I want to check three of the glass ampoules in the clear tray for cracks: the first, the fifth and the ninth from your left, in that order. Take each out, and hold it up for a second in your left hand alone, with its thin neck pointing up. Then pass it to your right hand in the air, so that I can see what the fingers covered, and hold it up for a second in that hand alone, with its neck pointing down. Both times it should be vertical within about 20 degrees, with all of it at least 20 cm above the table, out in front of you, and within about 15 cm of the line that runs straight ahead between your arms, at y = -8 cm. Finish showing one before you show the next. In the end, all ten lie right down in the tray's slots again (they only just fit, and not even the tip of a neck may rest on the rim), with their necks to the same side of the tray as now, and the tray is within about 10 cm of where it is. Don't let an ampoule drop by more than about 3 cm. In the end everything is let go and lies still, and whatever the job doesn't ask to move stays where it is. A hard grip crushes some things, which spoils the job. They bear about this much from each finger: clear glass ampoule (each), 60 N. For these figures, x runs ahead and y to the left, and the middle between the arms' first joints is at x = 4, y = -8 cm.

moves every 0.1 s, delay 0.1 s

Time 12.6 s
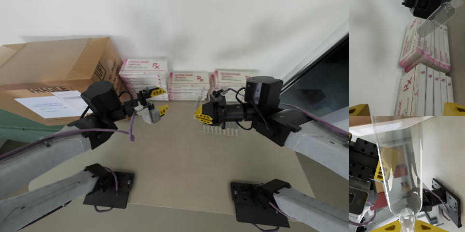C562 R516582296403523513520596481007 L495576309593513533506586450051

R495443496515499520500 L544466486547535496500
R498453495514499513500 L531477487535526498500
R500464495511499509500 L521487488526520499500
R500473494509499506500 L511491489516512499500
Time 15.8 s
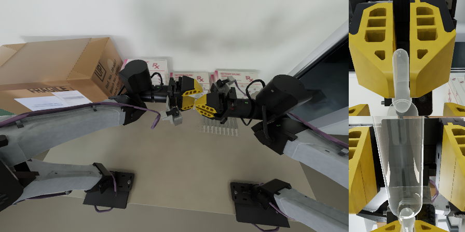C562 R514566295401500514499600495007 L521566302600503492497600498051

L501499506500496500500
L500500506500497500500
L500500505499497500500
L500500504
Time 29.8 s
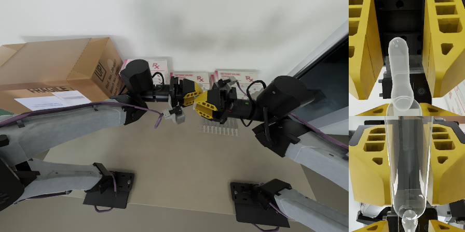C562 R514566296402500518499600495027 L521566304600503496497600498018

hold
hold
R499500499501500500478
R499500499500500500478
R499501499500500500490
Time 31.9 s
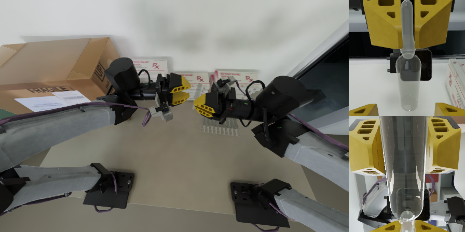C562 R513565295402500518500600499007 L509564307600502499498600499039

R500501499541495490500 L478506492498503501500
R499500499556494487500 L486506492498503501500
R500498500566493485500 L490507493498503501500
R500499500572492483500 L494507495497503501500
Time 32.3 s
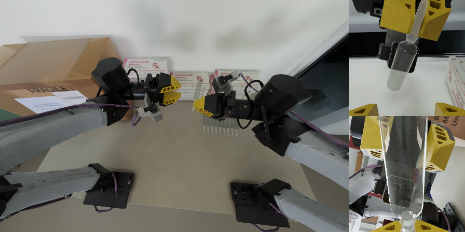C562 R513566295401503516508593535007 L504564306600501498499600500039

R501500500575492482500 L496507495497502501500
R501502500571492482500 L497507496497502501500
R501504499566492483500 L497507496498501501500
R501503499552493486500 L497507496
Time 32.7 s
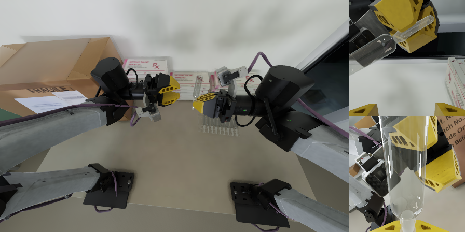C562 R513566295401510513516540590007 L503564305600501496499600499039

R501502499540495489500 L497505497
R501501499525496493500 L498502498
R501500499515498496500
R501497499508499498500
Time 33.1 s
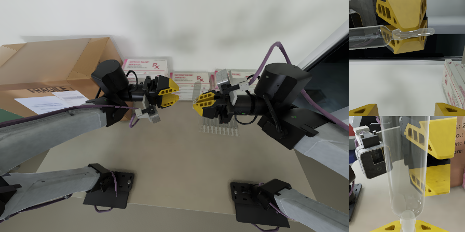C562 R513567295402514513515510598007 L503565305600502496498600498039

R500496499504499499500
R500496499
R500496499
R500496499
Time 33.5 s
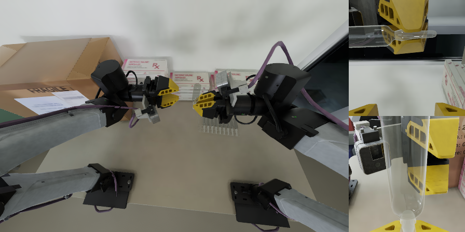C562 R513568295402515513514505599007 L502565305600502496498600498039

R500496499
R500498498
R500498498
R500498499
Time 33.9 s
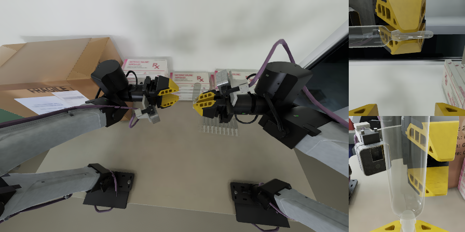C562 R513567295402515513514505599007 L502565305600502496498600498039

R500498499
R500498499
hold
hold
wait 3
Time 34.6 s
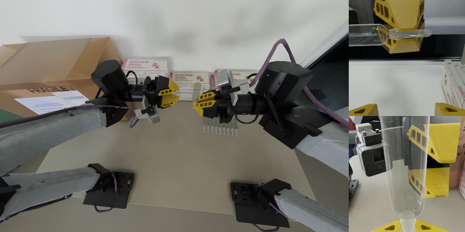C562 R513567295402515513513505599007 L502565305600502496498600498039

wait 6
R503505502497503497500
R507510504493506494500
R513522507484513487500
R518534511476520481500
R522551513466528473500
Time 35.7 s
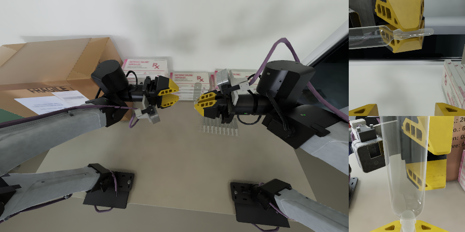C562 R515568296404521517519511597007 L502565305600502496498600498039

R525565512458533467500
R527576510450539461500
R527585507444542458500
R528590503441545455500
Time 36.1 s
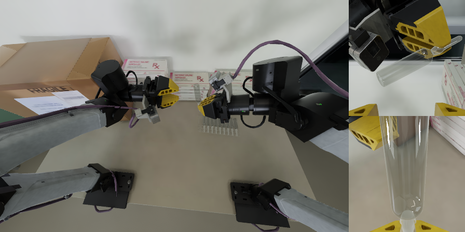C562 R519580301421554529552533579007 L502565305600502496498600498039

R531589498441546453500
R532582493444545454500
R532575489448543455500
R531564485454538460500
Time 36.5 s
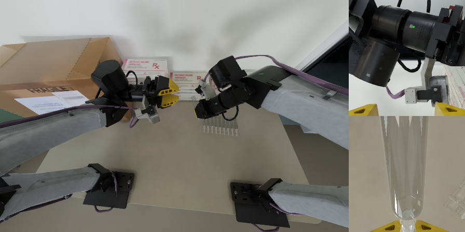C562 R523605305465593509592532523007 L502565305600502496498600498039

R528556482459533463500
R524545480468525471500
R521538480475518477500
R518529480483511484500
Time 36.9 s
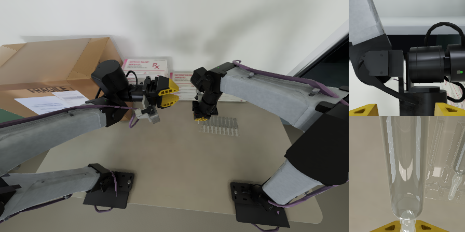C562 R526620306488598484599511490007 L502565305600502496498600498039

R515524484488506488500
R513519487492503491500
R513519487493501492500
R512518487493501492500
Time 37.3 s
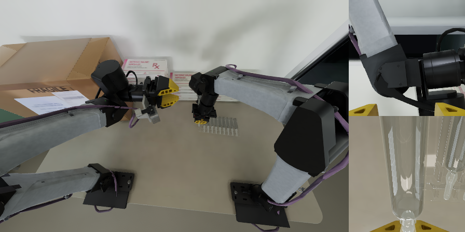C562 R527623305490598481599507485007 L502565305600502496498600498039

R512518486492500492500
R512516486493500492500
R512516486493500492500
R512515486493500492500
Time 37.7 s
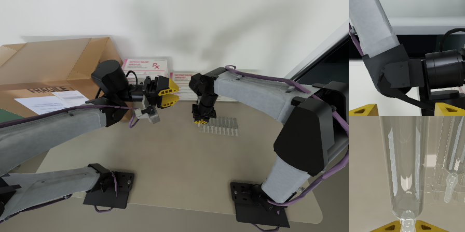C562 R527624305490598481599507485007 L502566305600502496498600498039

R512514486493500492500
R511512488493500493500
R509507490495500495500
R506502493497500497500
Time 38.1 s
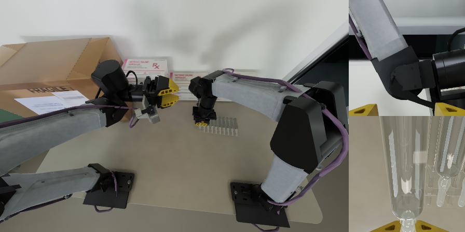C562 R529627303495597477599502484007 L502566305600502496498600498039

R503499496
R501498498
hold
hold
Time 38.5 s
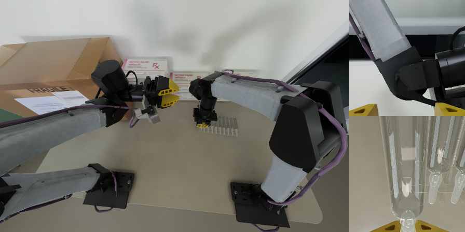C562 R531628301497597475599499484007 L502566305600502496498600498039

R499499501
R499499501
R499499501
R499499501
R499499501
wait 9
R499503501
R500507500
R500509500
R501510499
R500509501
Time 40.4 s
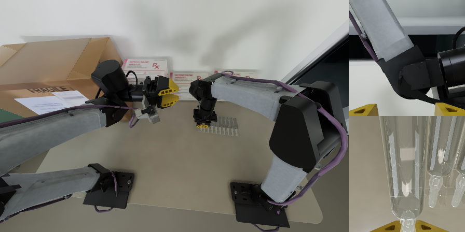C562 R531629301497597475599499484007 L502566305600502496498600498039

R500509501
R499510501
R500510500
R500511501
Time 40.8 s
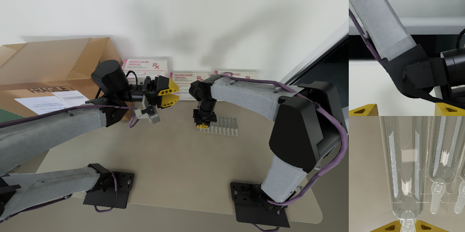C562 R530630302496597476599500484007 L502566305600502496498600498039

R501511501
R501511504
R502511506
R502510508
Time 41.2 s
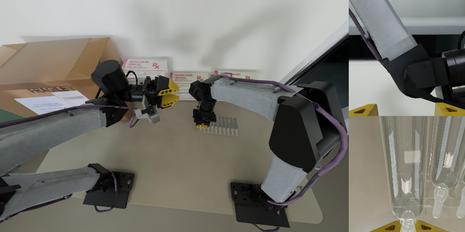C562 R530631302496597476599500484007 L502566305600502496498600498039

R502508511
R501506510
R502505506500500499500
R502508502501499499500
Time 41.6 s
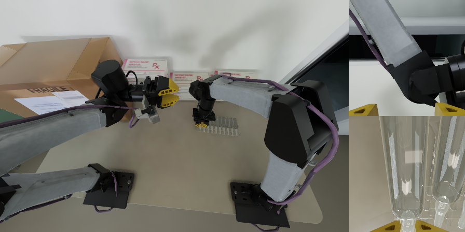C562 R530632304496597476599500483007 L502566305600502496498600498039

R502510502503499499500
R502512502504499498500
R501511501505499498500
R501506503505500499500
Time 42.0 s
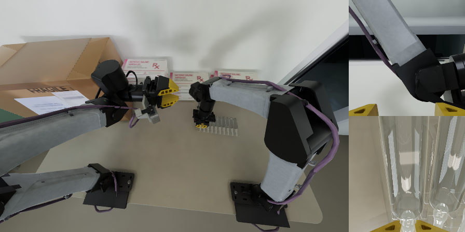C562 R531635304496597477599500483007 L502566305600502496498600498039

R501505503504500499500
R501504503503500499500
R501503503
R501503503
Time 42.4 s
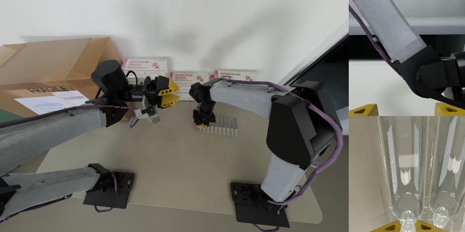C562 R531635304496598479599500483007 L502566305600502496498600498039

R501503503
R501503503
R501502503
R500502502
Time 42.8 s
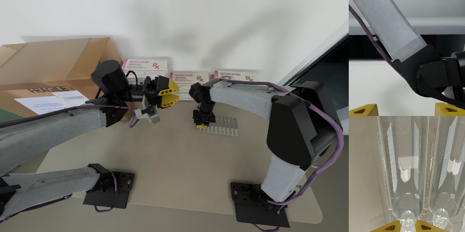C562 R531635304497598480599500483007 L502566305600502496498600498039

hold
hold
hold
hold
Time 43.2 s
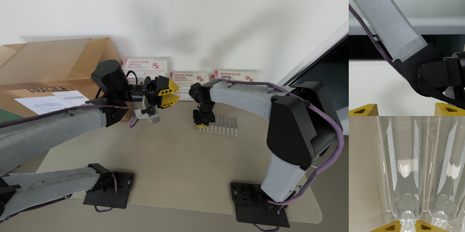C562 R531636305497598482599500483007 L502566305600502496498600498039

hold
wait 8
R500500499499500500507
R500500499499500500507
R500500499499500500505
